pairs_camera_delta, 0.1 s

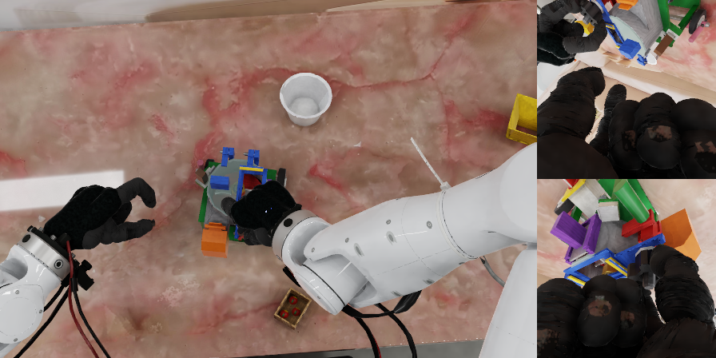R -41 73 1068, -47 43 77, 30 90 -32, 20, tips 15 -129 196, 9 -164 196, 8 -122 129, 21 -120 123, 32 -118 111. L -176 51 990, 96 9 27, -4 -90 43, 18, tips -4 127 186, -6 161 189, -1 122 126, 9 123 120, 18 125 100. Camera 1214, 0 -35 -94

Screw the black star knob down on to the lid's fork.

R: position x=+0 y=+0 z=+0 rotation rx=+0.0 ry=+0.0 rz=+0.0 grip=-7 index index_x=+0 index_y=+0 index_z=+0 | L: position x=+0 y=+0 z=+0 grip=+2 thumb thumb_x=+1 thumb_y=+0 thumb_z=+0 index index_x=+0 index_y=-1 index_z=+0 middle middle_x=+0 middle_y=+0 middle_z=+0 ring ring_x=+0 ring_y=+0 ring_z=+0
